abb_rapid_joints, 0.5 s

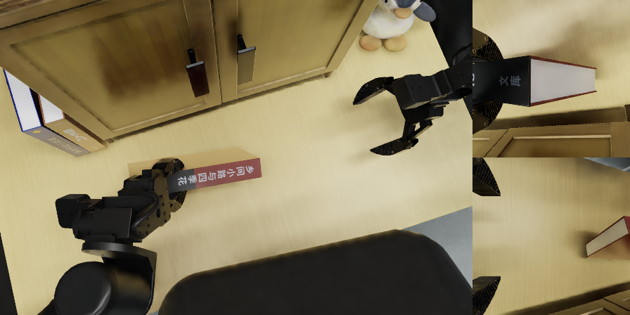R joints 19 -59 7 -100 0 -3 63, 275 -302 137, 0 56 -83, 100 -1 0, 97. L joints -1 49 -53 -139 131 -48 58, 280 93 182, 30 -34 -89, 91 -18 37, 38. Camera 147 16 969, 17 -5 -98, -30 -95 0
T_ROB_R: MoveAbsJ [18.9,-59.3,6.8,-100.3,-0.4,-2.7,62.6], vmax, fine, tool0;
T_ROB_R: g_MoveTo 97.4;
T_ROB_L: MoveAbsJ [-1.0,48.7,-52.7,-139.2,130.5,-47.9,57.7], vmax, fine, tool0;
T_ROB_L: g_MoveTo 37.7;

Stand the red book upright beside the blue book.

T_ROB_R: MoveAbsJ [19.0,-59.4,6.6,-99.9,-0.5,-3.2,62.7], vmax, fine, tool0;
T_ROB_R: g_MoveTo 105.0;
T_ROB_L: MoveAbsJ [19.0,81.0,-48.1,-146.7,121.2,-40.6,29.9], vmax, fine, tool0;
T_ROB_L: g_MoveTo 0.0;
